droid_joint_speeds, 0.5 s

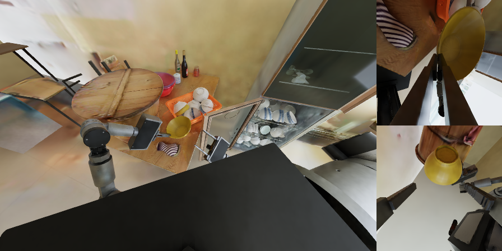R joints 94 -111 -38 -52 93 112 25, 404 -163 178, 53 63 57, -61 75 -26, 92. L joints -107 -114 127 -119 -18 110 -75, 457 5 215, 15 -67 -72, 33 -66 68, 2. Torso joints 607. Base. Head -16 54. Camera 142 -18 698, 57 -16 -80, -29 -96 -1

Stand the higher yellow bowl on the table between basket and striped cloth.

[0.00, 0.00, 0.00, 0.00, 0.00, 0.00, 0.00, 0.00, 0.09, 0.04, 0.39, 0.57, 0.37, -0.37, 0.05, 1.00, 0.000, 0.000, 0.000, 0.000, 0.00, 0.00]
